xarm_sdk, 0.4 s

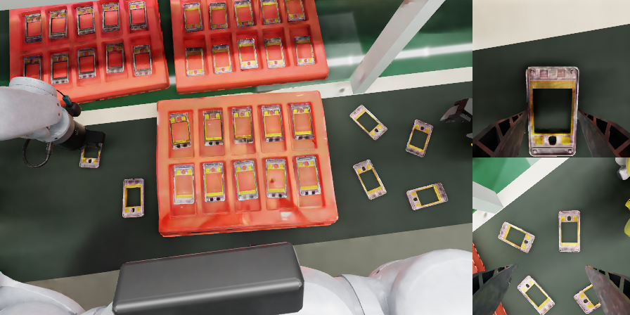R 269 -511 180, 26 7 -96, -53 -82 -21, 67. L 372 328 17, -1 0 -100, -15 -99 0, 48. Camera 88 -18 831, 26 -3 -97, -12 -99 0
right.set_servo_cartesian([269.0, -511.0, 180.3, -167.9, -10.2, -35.2])
right.set_gripper_position(689)
left.set_servo_cartesian([371.7, 327.8, 17.5, 179.9, 0.4, -8.9])
left.set_gripper_position(496)

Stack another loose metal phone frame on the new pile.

right.set_servo_cartesian([269.1, -511.0, 180.4, -167.9, -10.2, -35.2])
right.set_gripper_position(676)
left.set_servo_cartesian([325.5, 298.6, 51.2, 180.1, -0.3, -7.0])
left.set_gripper_position(440)
